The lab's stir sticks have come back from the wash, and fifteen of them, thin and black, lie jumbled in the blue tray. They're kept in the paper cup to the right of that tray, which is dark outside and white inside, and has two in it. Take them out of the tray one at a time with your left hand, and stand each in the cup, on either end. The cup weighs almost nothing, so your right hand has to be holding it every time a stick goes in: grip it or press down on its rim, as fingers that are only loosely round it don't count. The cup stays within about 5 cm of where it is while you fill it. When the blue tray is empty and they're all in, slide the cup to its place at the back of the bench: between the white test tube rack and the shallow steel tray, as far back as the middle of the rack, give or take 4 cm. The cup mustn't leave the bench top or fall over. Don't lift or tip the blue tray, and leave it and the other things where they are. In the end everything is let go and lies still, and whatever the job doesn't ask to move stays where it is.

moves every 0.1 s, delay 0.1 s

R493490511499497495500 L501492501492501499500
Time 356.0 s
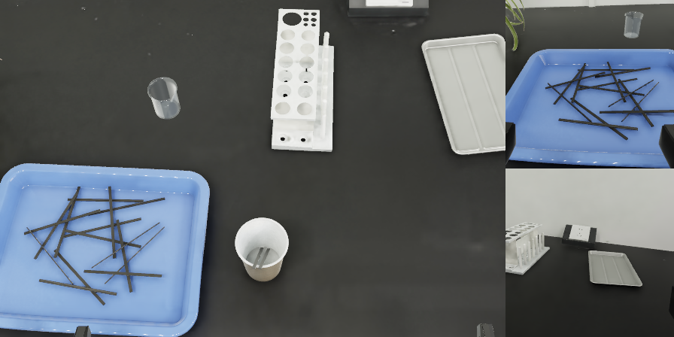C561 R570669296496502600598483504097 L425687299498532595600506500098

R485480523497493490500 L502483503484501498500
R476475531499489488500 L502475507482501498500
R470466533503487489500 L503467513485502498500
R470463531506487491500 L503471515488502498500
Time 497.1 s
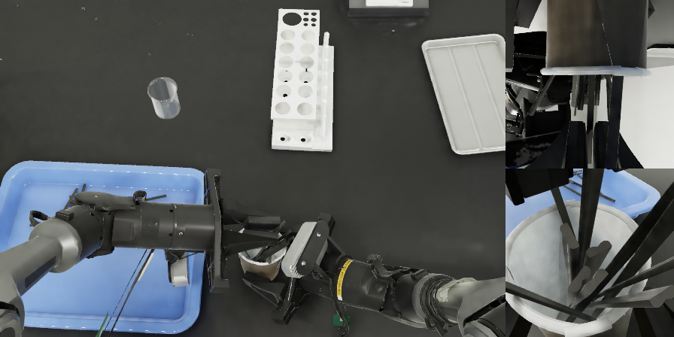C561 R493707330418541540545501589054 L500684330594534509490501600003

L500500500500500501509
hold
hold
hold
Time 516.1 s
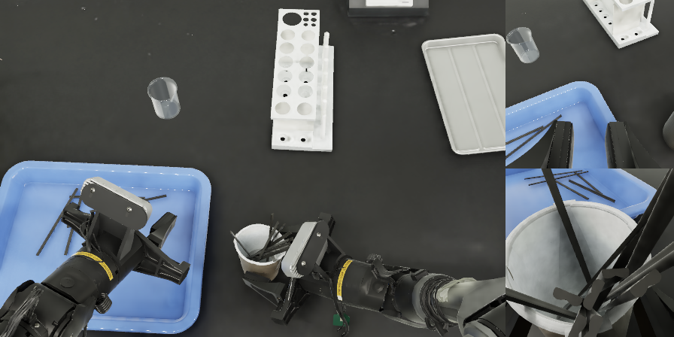C561 R493707330418541540545501589054 L460679335530559575589511455020

L462516501483489508500
L456520501479487508500
L456525499476487508500
L458528497474488507500
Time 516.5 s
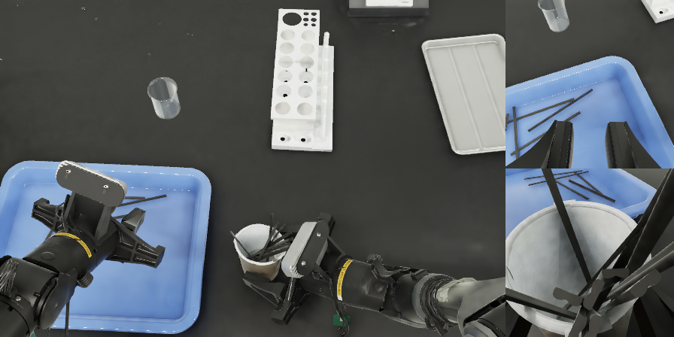C561 R493707330418541540545501589054 L447681337515573567593511466020

L459528496474488506500
L460528495473489505500
L461529494472489504500
L463529492471490503500
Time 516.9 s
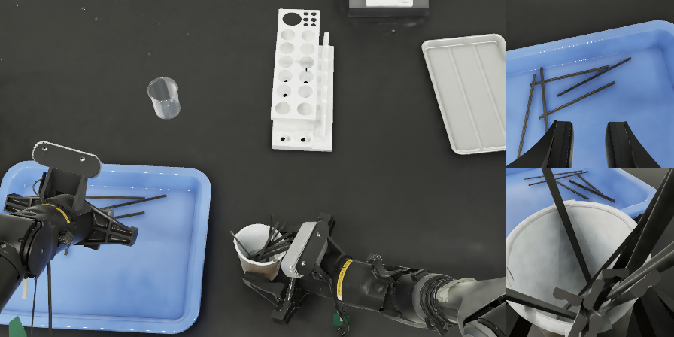C561 R493707330418541540545501589054 L435687339504587550597509476020

L465529490471491501500
L476523487478494501500
L479522485479494500500
L481521485479495500500
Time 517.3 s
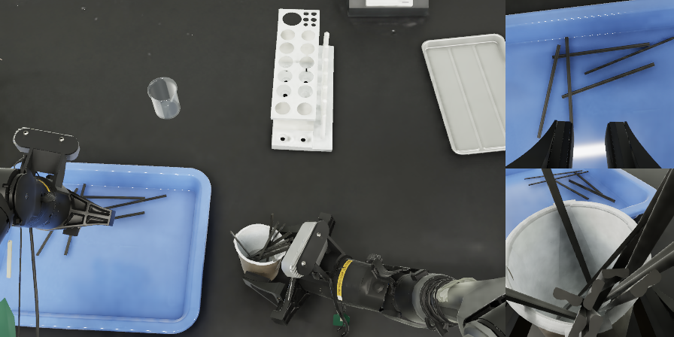C561 R493707330418541540545501589054 L427693341500594534598507482020

L481520485478495499500
L486516483482496499500
L490515481483497499500
L492514481483498499500
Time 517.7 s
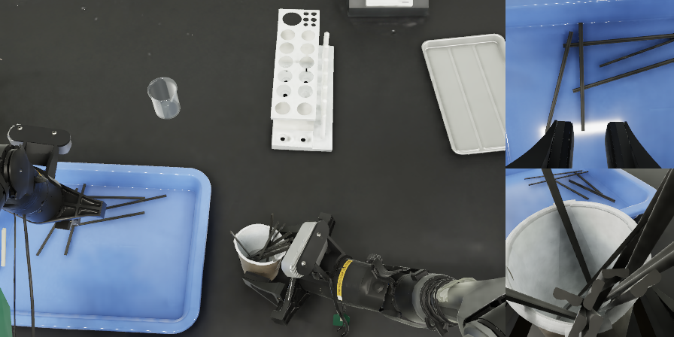C561 R493707330418541540545501589054 L423697342500598521599504486020

L493514481483498499500
L493513480483498499500
L493513479484498499500
L494512479484498499500
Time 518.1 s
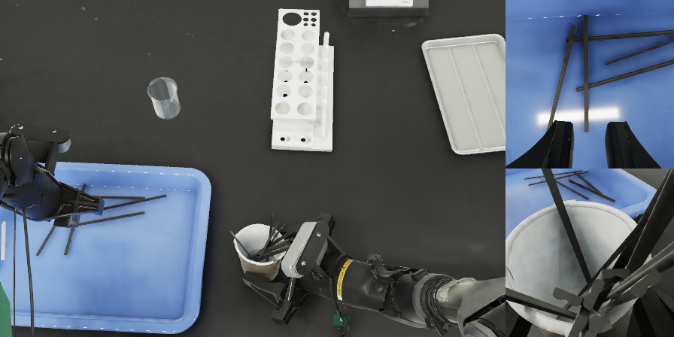C561 R493707330418541540545501589054 L421701342500599513599502487020

L495510478484499499500
L496507478486499499500
L497504478488499499500
L497503478490499499500
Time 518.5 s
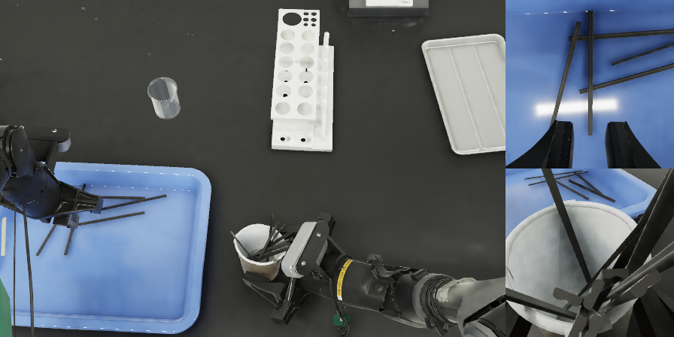C561 R493707330418541540545501589054 L420703343500600509599501487020

L498502478490499500500
L498502478490499500500
L498502477489499500500
L498502479490499500500
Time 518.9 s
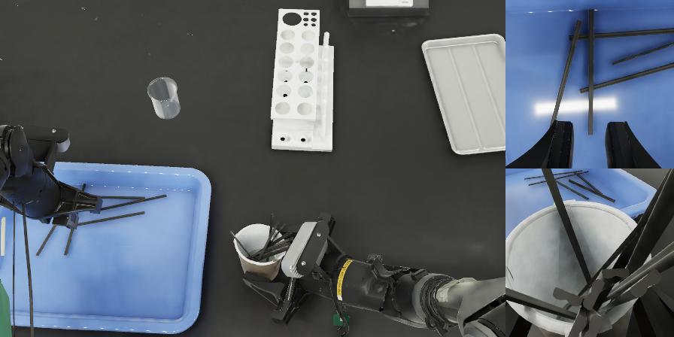C561 R493707330418541540545501589054 L420703342501600508599500487020

L499501483492499500500
L499501489495500500500
L499501493
L499501496
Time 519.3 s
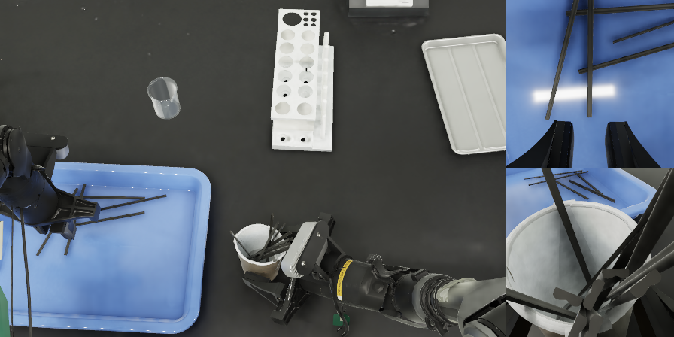C561 R493707330418541540545501589054 L420703338501600501599499488020

L499501497
L500501498
hold
hold
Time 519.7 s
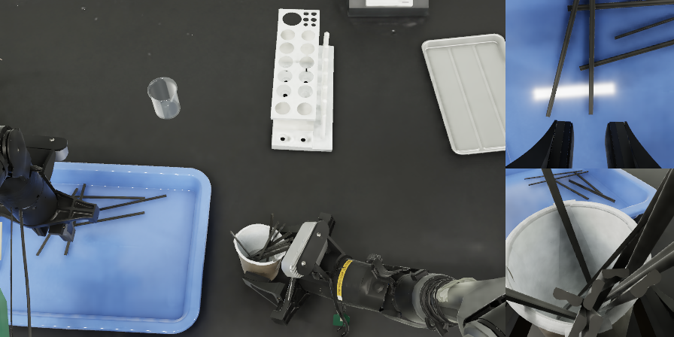C561 R493707330418541540545501589054 L420703338501600500599499488020

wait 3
L501514500
L502529500
L502529501
L501528504
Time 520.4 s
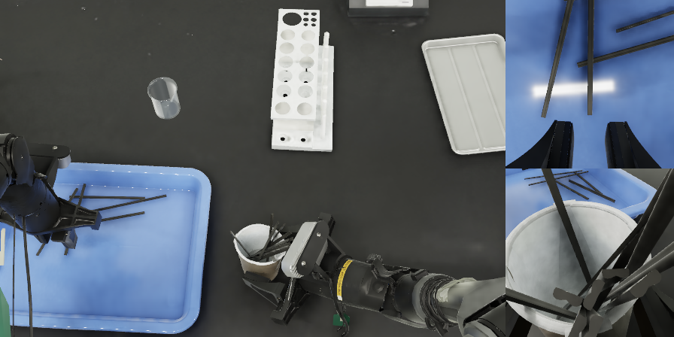C561 R493707330418541540545501589054 L420709336501600499599499488020

L500525504
L500521504
L500517504
L501510504501500500495
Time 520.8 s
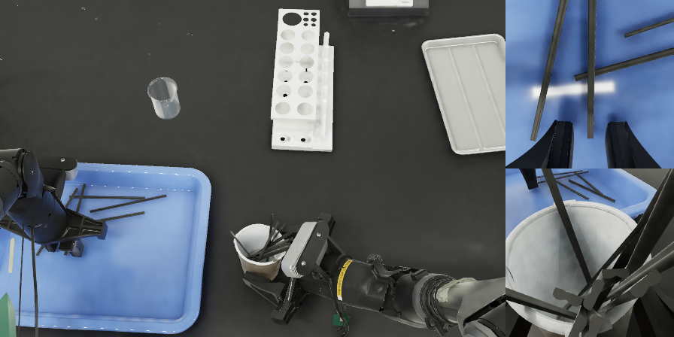C561 R493707330418541540545501589054 L420715336501600499599499488020

L501505503501500500495
L501503502501500500495
L501503502501500500495
L501503502501500500495
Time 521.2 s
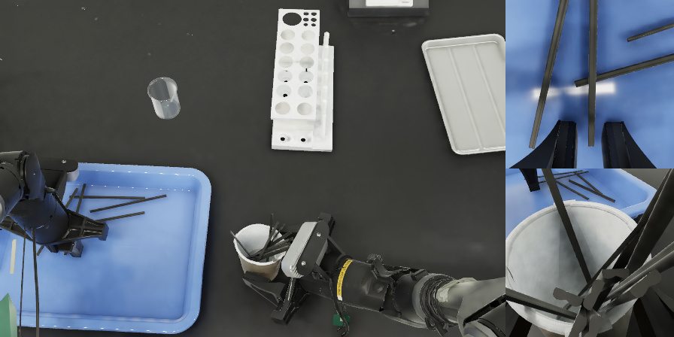C561 R493707330418541540545501589054 L420716337501600499599499488014

L501503502500500500495
L501503501500500500495
L501503501500500500495
L502503500
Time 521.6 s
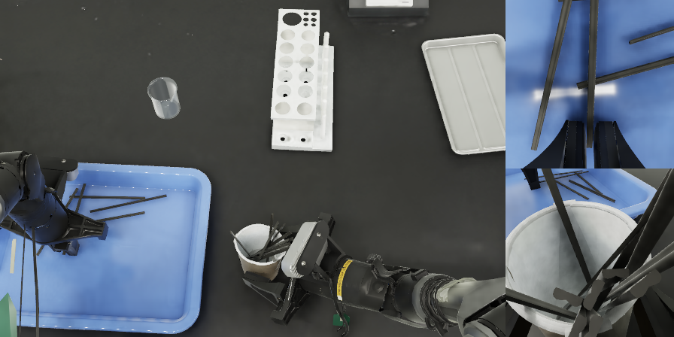C561 R493707330418541540545501589054 L419716337500600500599500487003

L502503500
L502502500
L502502500
L501497500500500500509
L501491500
L501483500
L501475500
L500465501
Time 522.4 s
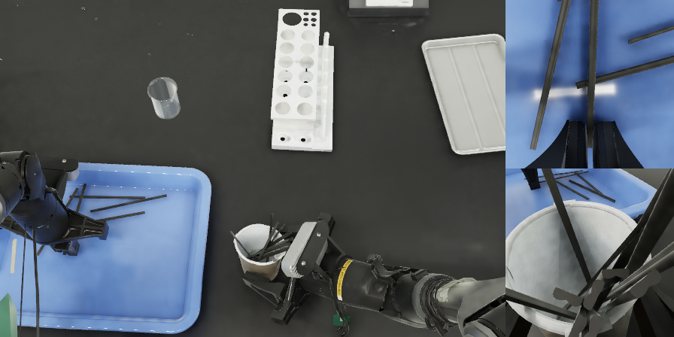C561 R493707330418541540545501589054 L420715336500600499599500487003

L499457503
L499465503
L499475502
L499484501
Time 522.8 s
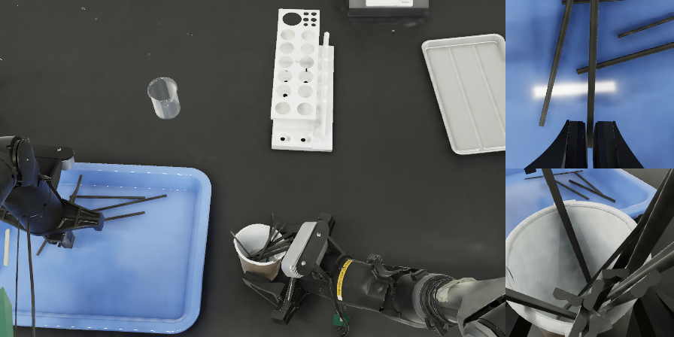C561 R493707330418541540545501589054 L420708337500600499599500487003

L499486502
L499486502
L499486502
L499488502
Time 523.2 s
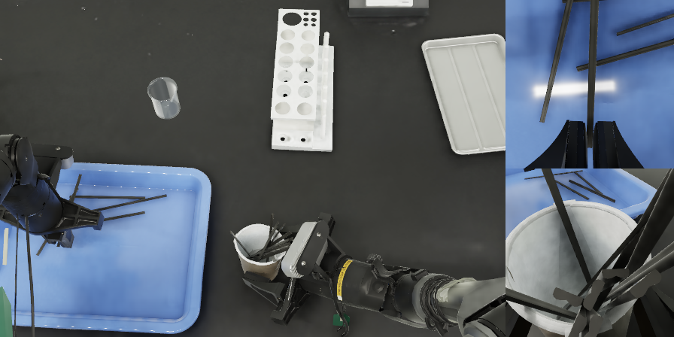C561 R493707330418541540545501589054 L420707337500600499599500487003

L499493502
L499497501
hold
hold
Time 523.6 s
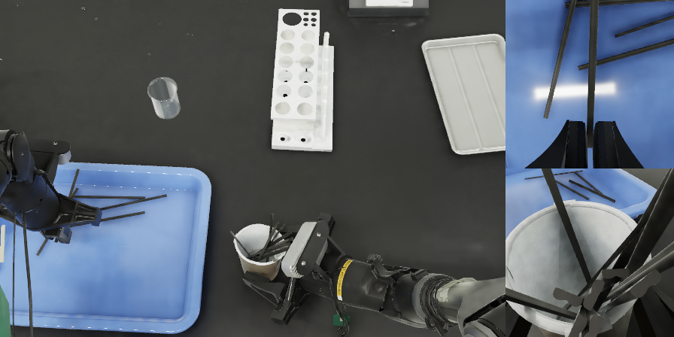C561 R493707330418541540545501589054 L420705337500600500599500487003

hold
L514496496500494495500
L528493492501489491500
L531493491500489490500
L536494488499488489500
L539494486499487488500
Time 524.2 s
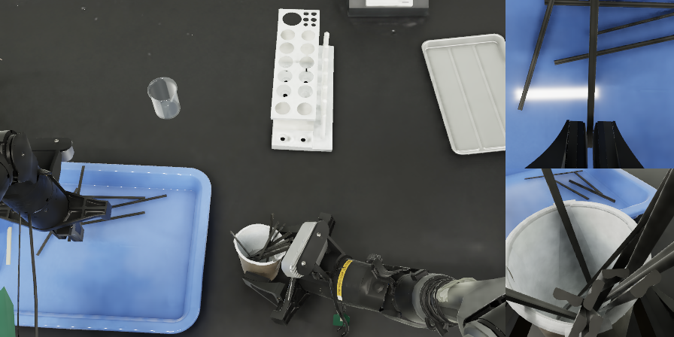C561 R493707330418541540545501589054 L428701336509600503600491499003

L535495487499489489500
L537494488498488488500
L540493489498487487500
L536494490498489488500
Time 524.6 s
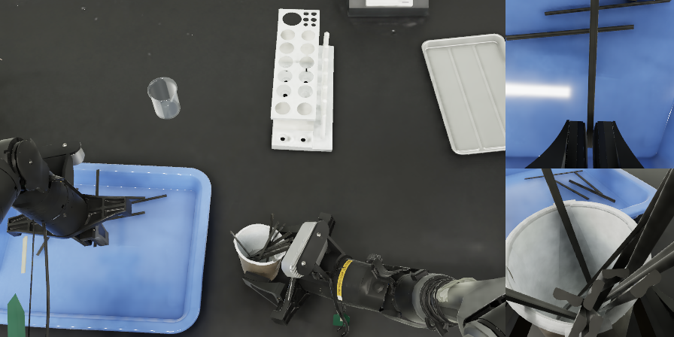C561 R493707330418541540545501589054 L439698332520598505597479512003

L537492489497488487500
L540490490497487486500
L535492491497489488500
L537490491496488486500
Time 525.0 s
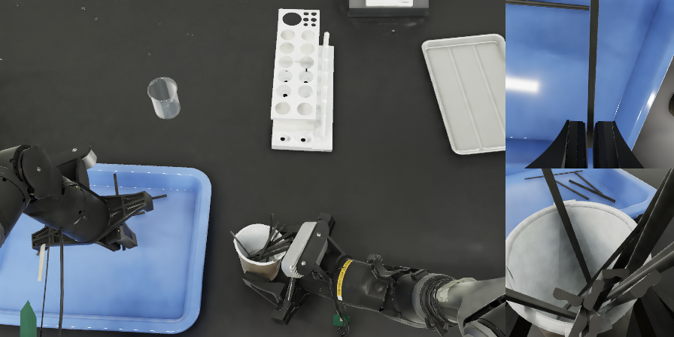C561 R493707330418541540545501589054 L449694330530595506592469523003

L539488491495487485500
L534490493496489487500
L538487493495488485500
L542483492494487483500
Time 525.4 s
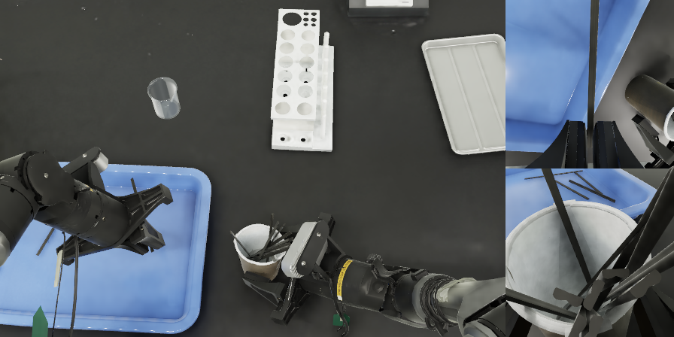C561 R493707330418541540545501589054 L459689327541591508584459535003

L546479492492485480500
L547476493490484479500
L546475494489485479500
L545474495489485479500
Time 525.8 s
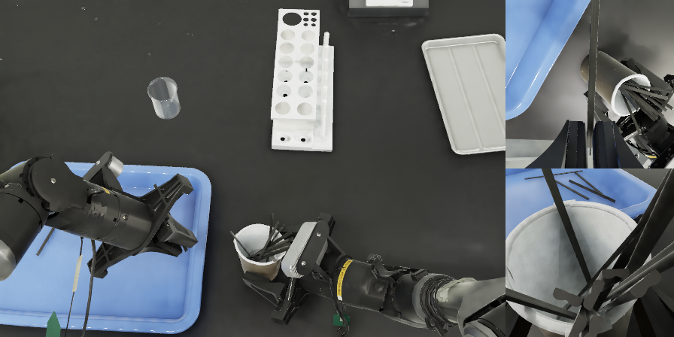C561 R493707330418541540545501589054 L473681324557582509568447552003

L543472497488485479500
L541470498488485478500
L539469500487486478500
L538468502486486478500
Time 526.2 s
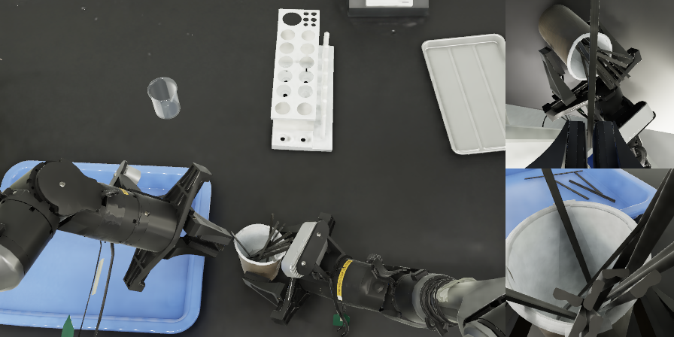C561 R493707330418541540545501589054 L483673322568572508551444565003

L537468504485487479500
L536468505484487479500
L534471506483488479500
L533473506481488479500
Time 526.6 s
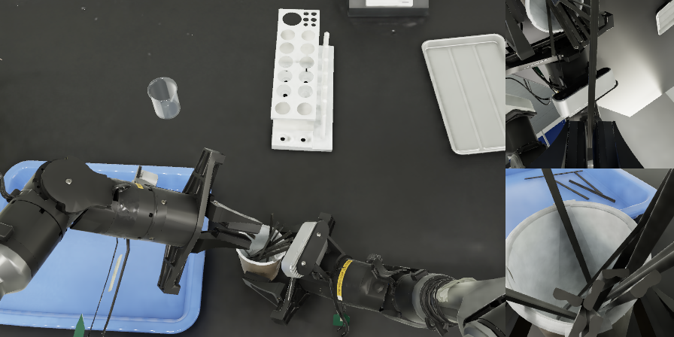C561 R493707330418541540545501589054 L494663321580559508530448580003

L531478508480489480500
L530481510478489481500
L527487512477490483500
L526491514476490484500
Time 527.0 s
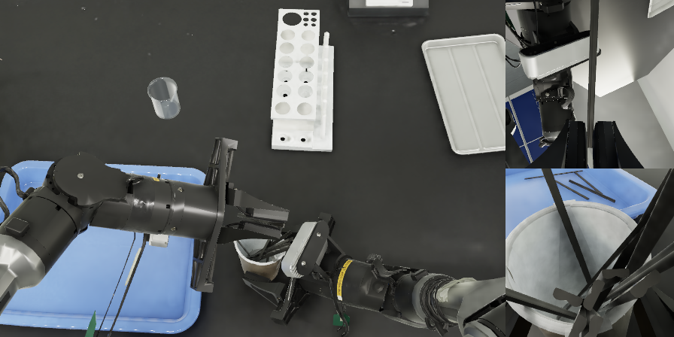C561 R493707330418541540545501589054 L501659322587549507516459590003

L520499517476489485500
L515504519476489486500
L508508523476487487500
L503511524475486488500
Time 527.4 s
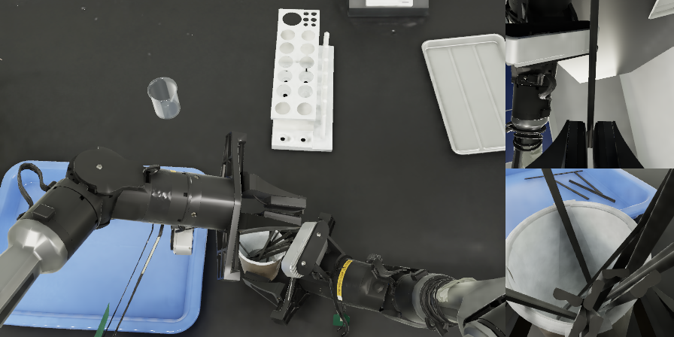C561 R493707330418541540545501589054 L507661326591541506502482598003

L497521519481489490500
L492531512486492492500
L492532507491495493500
L493528504495497493500
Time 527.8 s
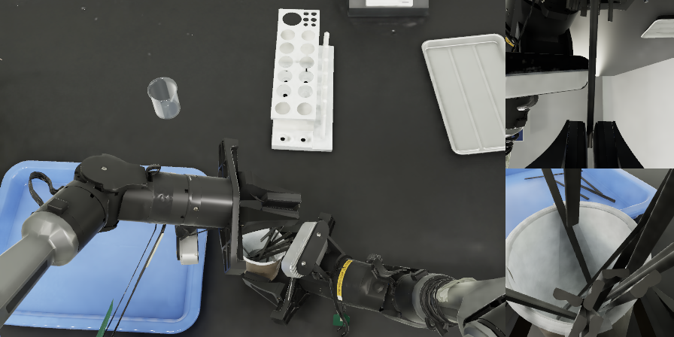C561 R493707330418541540545501589054 L504670330592539508492498600003

L494521503497498494500
L495517501497499494500
L496512500497499494500
L498507500497499493500
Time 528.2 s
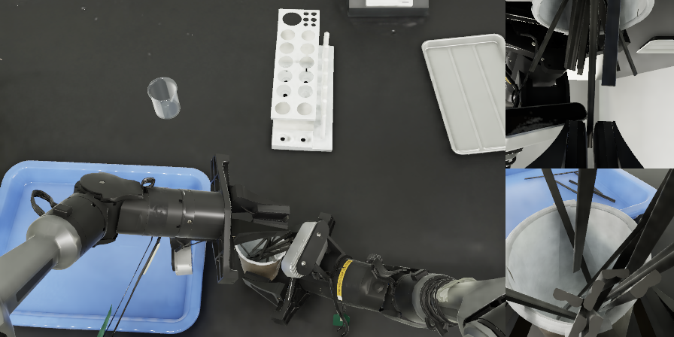C561 R493707330418541540545501589054 L502679331591540509491498600003

L499504499497499493500
L500503498497500493500
L500503498496500493500
L500503498496500493500
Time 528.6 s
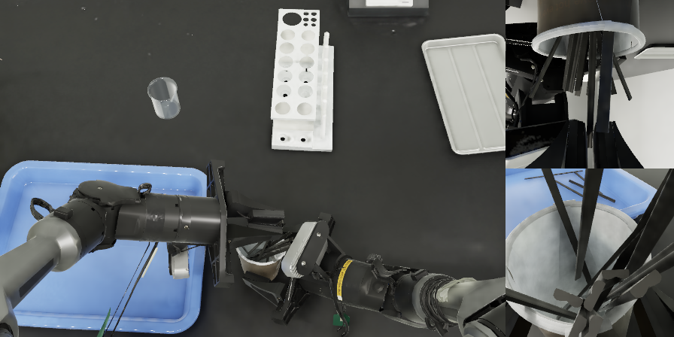C561 R493707330418541540545501589054 L500682331591540510490497599003

L501502497496500493500
L501501496497500492500
L502498496497500492500
L503495497497500492500
